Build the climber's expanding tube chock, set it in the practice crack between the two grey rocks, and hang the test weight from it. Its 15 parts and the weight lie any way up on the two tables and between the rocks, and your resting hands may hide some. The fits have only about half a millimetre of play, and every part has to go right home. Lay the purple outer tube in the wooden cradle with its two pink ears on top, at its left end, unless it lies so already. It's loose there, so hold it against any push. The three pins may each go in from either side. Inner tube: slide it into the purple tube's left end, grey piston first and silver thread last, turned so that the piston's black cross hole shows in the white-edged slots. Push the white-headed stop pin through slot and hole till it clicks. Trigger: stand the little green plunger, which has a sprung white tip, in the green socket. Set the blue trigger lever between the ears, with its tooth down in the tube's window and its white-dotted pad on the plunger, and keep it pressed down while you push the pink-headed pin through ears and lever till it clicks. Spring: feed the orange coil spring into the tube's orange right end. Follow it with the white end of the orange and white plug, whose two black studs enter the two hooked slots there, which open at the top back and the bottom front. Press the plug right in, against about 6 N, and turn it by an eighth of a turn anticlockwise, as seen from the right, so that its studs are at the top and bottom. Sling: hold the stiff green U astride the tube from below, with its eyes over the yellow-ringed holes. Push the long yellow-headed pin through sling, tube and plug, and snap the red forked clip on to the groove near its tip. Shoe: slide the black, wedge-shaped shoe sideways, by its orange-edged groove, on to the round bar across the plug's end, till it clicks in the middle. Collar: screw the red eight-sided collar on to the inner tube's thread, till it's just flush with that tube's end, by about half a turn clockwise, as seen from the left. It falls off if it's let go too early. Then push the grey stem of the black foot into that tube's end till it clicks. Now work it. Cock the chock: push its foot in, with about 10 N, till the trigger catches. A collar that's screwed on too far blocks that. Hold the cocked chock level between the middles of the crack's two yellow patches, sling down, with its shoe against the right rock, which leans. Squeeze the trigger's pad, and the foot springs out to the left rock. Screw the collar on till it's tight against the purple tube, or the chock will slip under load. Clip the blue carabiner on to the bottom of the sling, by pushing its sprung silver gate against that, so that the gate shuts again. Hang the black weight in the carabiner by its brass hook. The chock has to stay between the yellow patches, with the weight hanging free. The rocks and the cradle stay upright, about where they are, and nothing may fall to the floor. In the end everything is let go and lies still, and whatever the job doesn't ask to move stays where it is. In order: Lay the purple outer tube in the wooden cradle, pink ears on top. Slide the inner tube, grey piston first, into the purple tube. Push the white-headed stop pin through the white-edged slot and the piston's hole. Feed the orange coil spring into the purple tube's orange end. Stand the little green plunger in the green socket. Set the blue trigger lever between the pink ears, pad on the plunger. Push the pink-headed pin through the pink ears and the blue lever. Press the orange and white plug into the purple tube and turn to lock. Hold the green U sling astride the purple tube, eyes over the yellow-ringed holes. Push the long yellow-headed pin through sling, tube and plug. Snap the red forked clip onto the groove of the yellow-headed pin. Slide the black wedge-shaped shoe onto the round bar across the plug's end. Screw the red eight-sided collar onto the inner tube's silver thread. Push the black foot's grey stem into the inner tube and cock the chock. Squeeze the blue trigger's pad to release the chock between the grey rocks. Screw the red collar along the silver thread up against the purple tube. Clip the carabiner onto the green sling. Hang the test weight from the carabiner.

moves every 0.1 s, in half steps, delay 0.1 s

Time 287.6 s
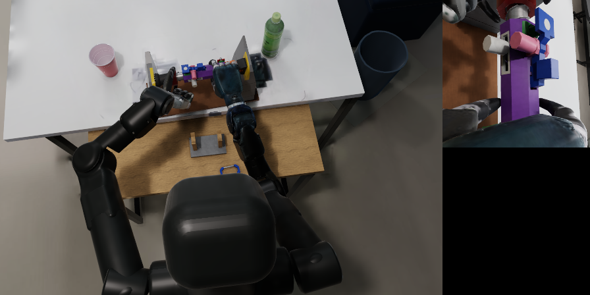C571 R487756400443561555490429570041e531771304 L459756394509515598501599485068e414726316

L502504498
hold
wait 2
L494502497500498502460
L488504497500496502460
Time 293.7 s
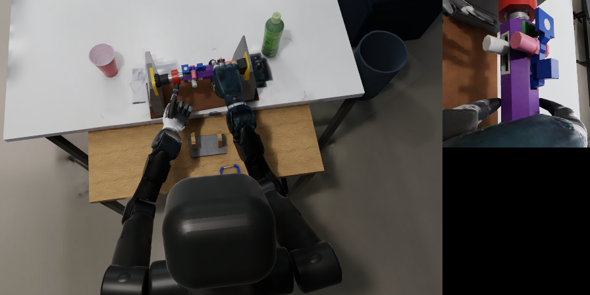C571 R487756400443561555490429570041e531771304 L460761389518459589486589544068e432775290

L498474504465498491500e355362591
L491472509466498495500
L467478513461496507500
L462468523473494510500
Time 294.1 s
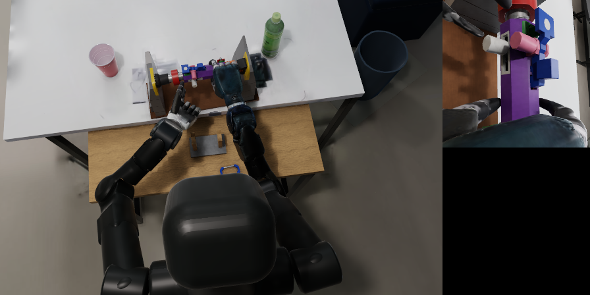C571 R487756400443561555490429570041e531771304 L464761387517484597498599516068e418757303

L479464528486498505500
L492484521484500501500
L492494517490498501500e496454518
L492492519
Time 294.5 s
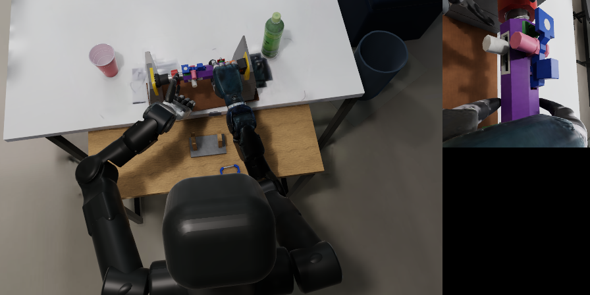C571 R487756400443561555490429570041e531771304 L461757391516498599497600502068e412739311

L494494518502500500500
L497498512
L498502504e496484504
Le496484504
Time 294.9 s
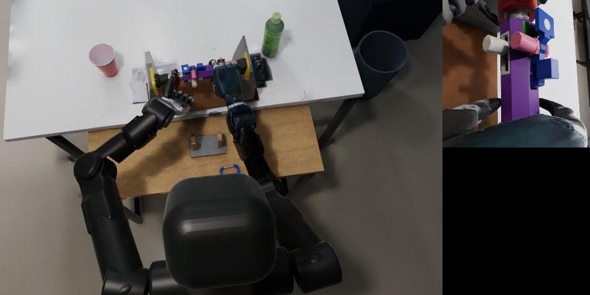C571 R487756400443561555490429570041e531771304 L461756393516498599496600502068e412735312

L494498501
L494500501
L496502502
hold
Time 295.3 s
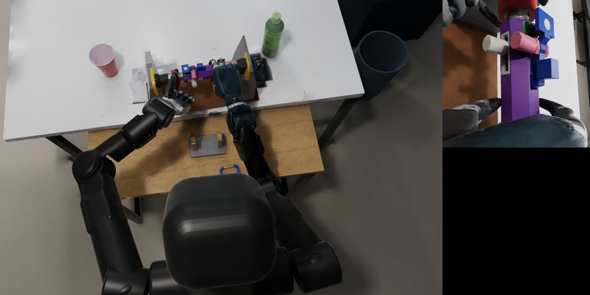C571 R487756400443561555490429570041e531771304 L461756394517498599496600502068e411734313

hold
L494504499500498500460
L490508499498498498460
L492506499498500498478
L494504499500500500485
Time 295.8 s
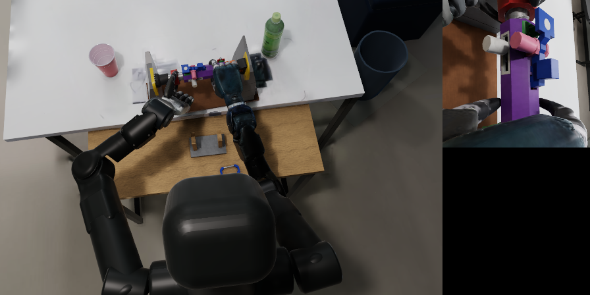C571 R487756400443561555490429569041e531771304 L460756394516499599497600502047e411734312

L496504500514500503485e488500495
L496506498526500506485e487516489
L498506496545500512490
L505510494557500513490
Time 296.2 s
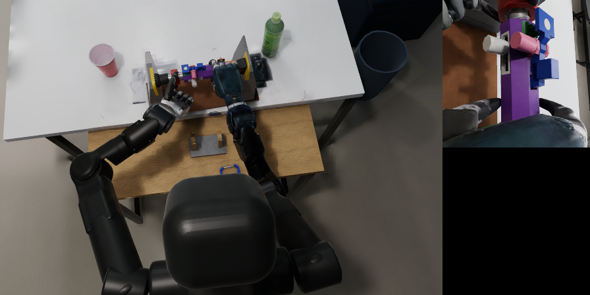C571 R487756400443561555490429570041e531771304 L460756394517485597494598516047e410737311

L503512494561500512490
L498514496559500509490
L498516496560500507490
L498516496559500509490e555600451
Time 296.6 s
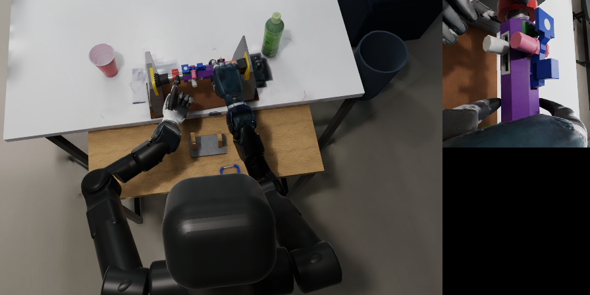C571 R487756400443561555490429570041e531771304 L460757394522446581485580558047e413754303

L498516498559498509490
L496516498560498507490
L498514500552498507490
L500514500542498504490
